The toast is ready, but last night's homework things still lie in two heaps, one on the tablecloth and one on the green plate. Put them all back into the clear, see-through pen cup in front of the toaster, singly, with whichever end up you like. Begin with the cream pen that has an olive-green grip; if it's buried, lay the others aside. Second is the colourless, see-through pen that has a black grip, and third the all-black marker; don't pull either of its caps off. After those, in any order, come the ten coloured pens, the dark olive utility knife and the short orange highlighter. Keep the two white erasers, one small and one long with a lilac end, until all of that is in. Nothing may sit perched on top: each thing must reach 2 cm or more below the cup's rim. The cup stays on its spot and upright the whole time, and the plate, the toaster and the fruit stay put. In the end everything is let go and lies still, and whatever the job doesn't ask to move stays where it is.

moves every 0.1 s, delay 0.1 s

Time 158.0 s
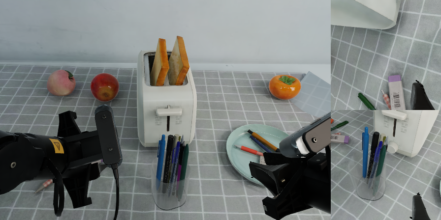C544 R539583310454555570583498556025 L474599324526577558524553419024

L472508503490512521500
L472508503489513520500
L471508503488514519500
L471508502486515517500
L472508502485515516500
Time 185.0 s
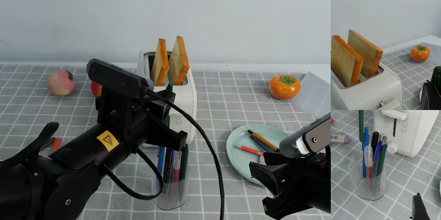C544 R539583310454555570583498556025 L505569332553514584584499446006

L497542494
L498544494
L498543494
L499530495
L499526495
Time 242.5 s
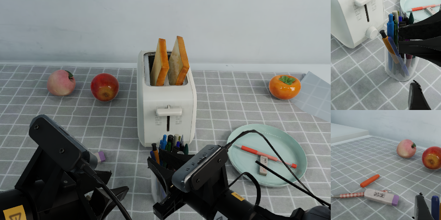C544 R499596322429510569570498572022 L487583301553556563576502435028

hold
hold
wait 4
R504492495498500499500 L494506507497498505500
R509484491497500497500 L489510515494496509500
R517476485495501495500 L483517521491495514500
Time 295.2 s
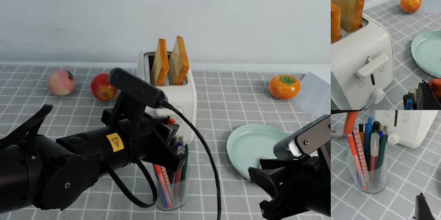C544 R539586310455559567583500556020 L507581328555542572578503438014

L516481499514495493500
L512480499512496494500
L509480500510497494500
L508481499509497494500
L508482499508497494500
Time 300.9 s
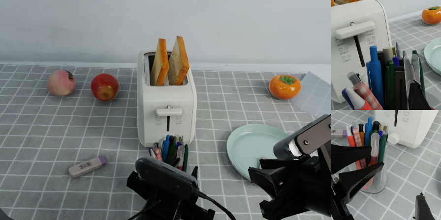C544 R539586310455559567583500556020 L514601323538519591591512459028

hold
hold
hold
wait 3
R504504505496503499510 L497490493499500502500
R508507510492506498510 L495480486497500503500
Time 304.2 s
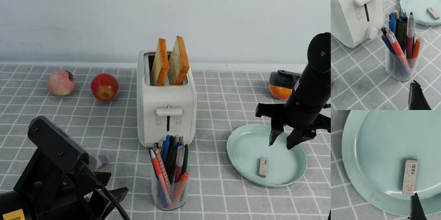C544 R564609343496600506597506477029 L487583300553556563576502435028

R506508500492505499500
R505507499493503499500
R504506497495502499500
R502505496496501499500
R502504496497501499500
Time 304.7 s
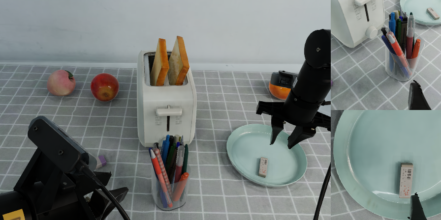C544 R566610345496600501596504473029 L487583300553556563576502435028

R502504496
R501504496
R501503497
R501502498
hold
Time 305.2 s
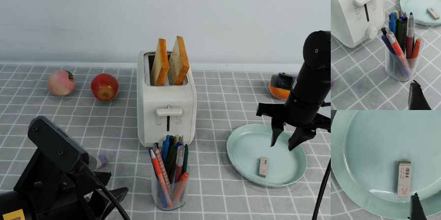C544 R566611344497600499596502472029 L487583300553556563576502435028

hold
hold
R496508504499501501500
R493515508498501502500
R490525510496502502500
R487529510495503502500
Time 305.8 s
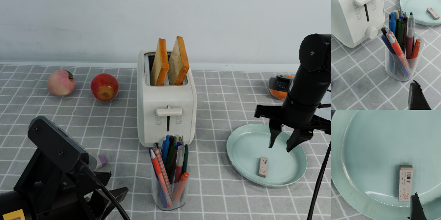C544 R566614345497600496596501471029 L487583300553556563576502435028

R488523507496502502500
R490520503497502502500
R491517501498501502500
R492516501498500501500
R492514501
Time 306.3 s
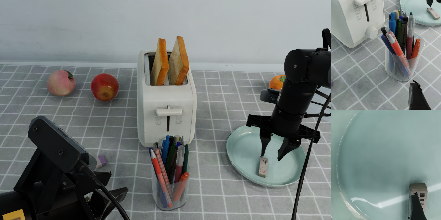C544 R565624346497599489595499468029 L487583300553556563576502435028

R492511501499500501500
R493509501
R494509501
R494509501500500501500
R494512500
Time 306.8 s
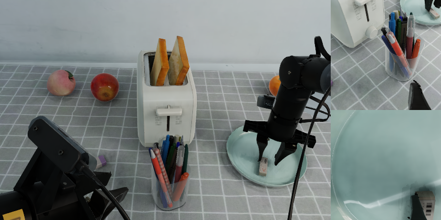C544 R564627346497599487595499468029 L487583300553556563576502435028

R494513499499500501500
R494513499
R494512499
R494512499
R494512499
R494512499
R495512499
R495512499
R496511498
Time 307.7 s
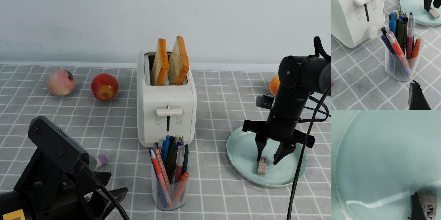C544 R563628346497599488595499468029 L487583300553556563576502435028

R497508498
R497504498
R497504498
R497504498
R498503498
R498503498
R498504498
R498504498
R497503498
R498504498
R498504498
R498503498499499501495
R498503498499500501495
R498503498499500500494
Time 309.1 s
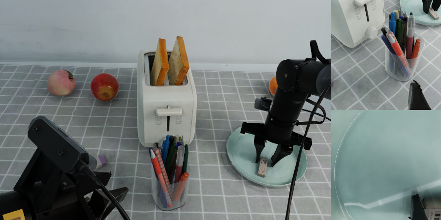C544 R563629347496599487595499468027 L487583300553556563576502435028

R499503498499500500494
R500503498499499500494
R501503497499499500494
R502503497499500499494
R502503497498500499494
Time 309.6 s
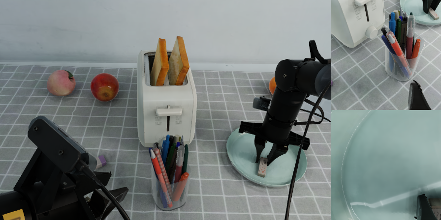C544 R562629347496599488595500468017 L487583300553556563576502435028

R503503497498500499494
R503503496498500499495
R503503496498500499495
R503490497500500500507
R502477497501500500500
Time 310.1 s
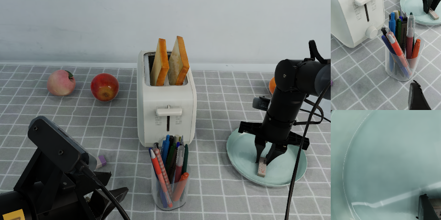C544 R562629347495599488595501468015 L487583300553556563576502435028

R498462494506497501500
R494447492511495501500
R487442490518491502500
R482445492523487502500
R480452491525485502500
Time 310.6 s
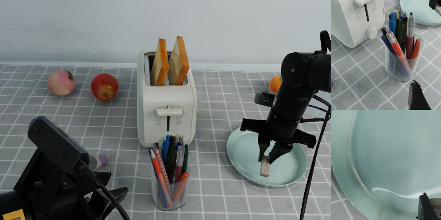C544 R559620342495600495596504473015 L487583300553556563576502435028

R479455492525485502500
R479456492526485503500
R478456493526485503500
R477457493526485503500
R476457494526486503500
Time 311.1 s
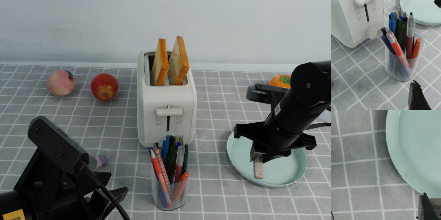C544 R550610335490597521599512495015 L487583300553556563576502435028

R475458494526486503500
R475459494526486504500
R473459495526486504500
R472460495526487505500
R470461496526487506500
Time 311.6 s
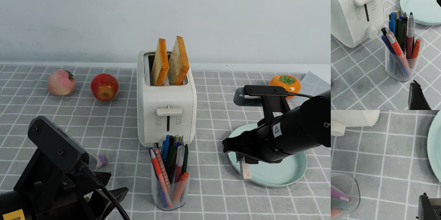C544 R540602329480588544597513519015 L487583300553556563576502435028

R470461496526487507500
R469463497524486509500
R469464498521484511500
R467465499521484511500
R465466499523485511500
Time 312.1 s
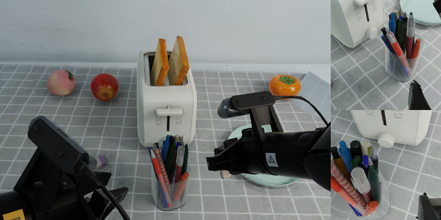C544 R528597326463572559590513541015 L487583300553556563576502435028

R462466499525487511500
R461467499526489510500
R473472502520494507500
R478475504518499506500
R479477503517501505500
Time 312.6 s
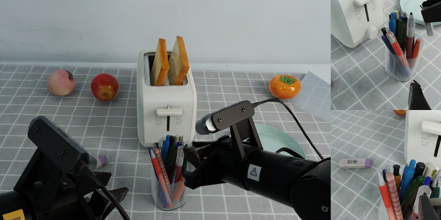C544 R514592324445552566580511559015 L487583300553556563576502435028

R479477503517502504500
R485478504514502504500
R487478504512501505500
R488478503510499505500
R489479502509499505500
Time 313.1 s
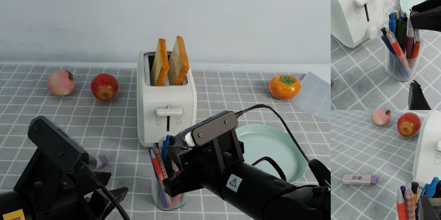C544 R507591324445540573581503559015 L487583300553556563576502435028

R489479501509498505500
R489479501509498505500
R488479501508498506500
R490480501507498505500
R493480501506498505500
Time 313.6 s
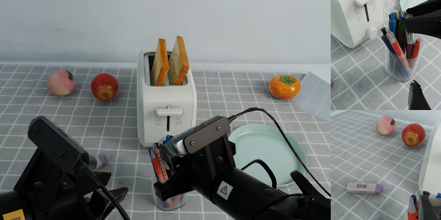C544 R503590323442534575579501561015 L487583300553556563576502435028

R495481502505499504500
R497481502504499504500
R497482502504500503500
R497482502503500503500
R498482502503500503500
R498483503503500503500
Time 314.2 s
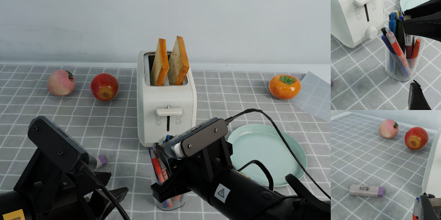C544 R502589323441531575579501562015 L487583300553556563576502435028

R499487502502500503500
R499493502
R500497501
hold
hold
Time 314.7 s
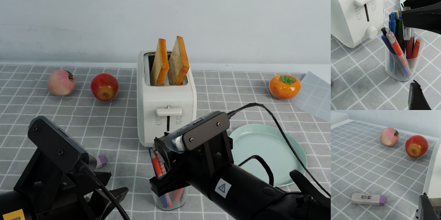C544 R502586324440528575579502562015 L487583300553556563576502435028

hold
hold
hold
R502508498
R504518496
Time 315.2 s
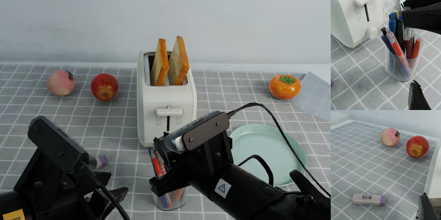C544 R501585323440528575578502562015 L487583300553556563576502435028

R504525495
R504533494
R503534494499499497500
R502532494
R501525494
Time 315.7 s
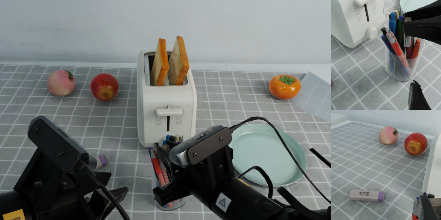C544 R503591323440526576579502562015 L487583300553556563576502435028

R501522494
R501521494
R501522494498499498500
R501519494498499498500
R501518494498499498500
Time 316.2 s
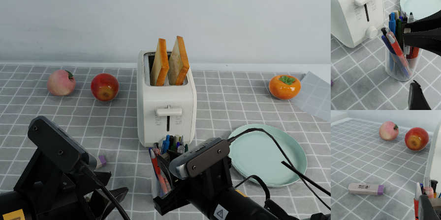C544 R503596323440525576579502562015 L487583300553556563576502435028

R501519494498499497500
R501520493498499497500
R501521493498499497500
R501518494498499498500
R501514495498500498500
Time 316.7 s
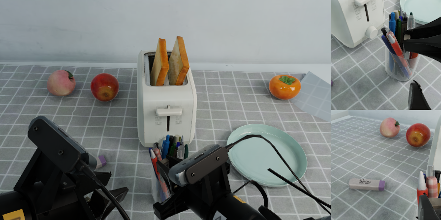C544 R503599322440525576578502562015 L487583300553556563576502435028

R501512495498500497500
R502512495498500497500
R503512496498500497500
R503512496498500497500
R503510497
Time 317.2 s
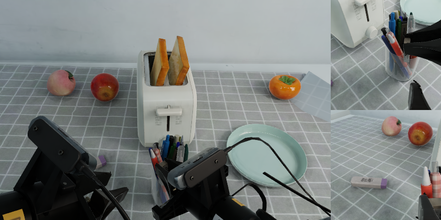C544 R502600321439526575578502563015 L487583300553556563576502435028

R502507498
R501504499
hold
hold
hold
